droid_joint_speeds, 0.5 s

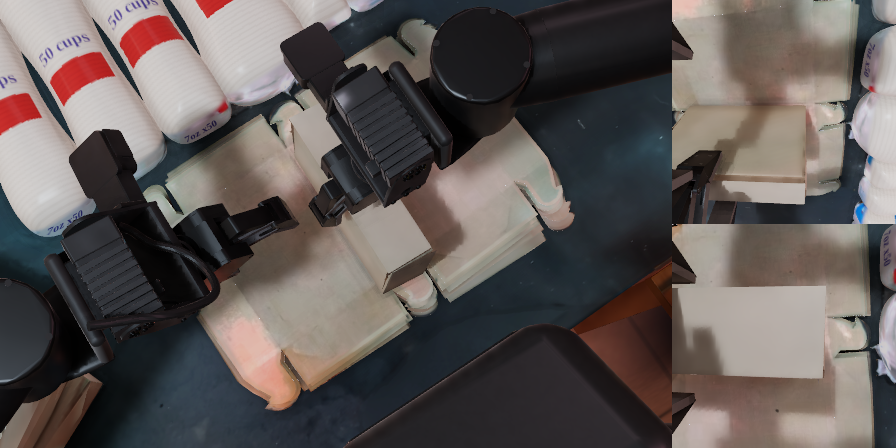R joints -69 -46 88 -116 -158 20 -82, 343 -98 133, -1 3 -100, 1 -100 -3, 79. L joints -74 51 -92 -116 159 24 47, 351 22 171, 1 -56 -83, 1 -83 56, 80. Camera 165 50 1074, 17 -11 -98, -53 -85 0

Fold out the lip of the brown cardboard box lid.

[0.05, -0.44, -0.13, 0.01, -0.01, 0.46, 0.71, 0.25, 0.00, 0.00, 0.00, 0.00, 0.00, 0.00, 0.00, 0.25]
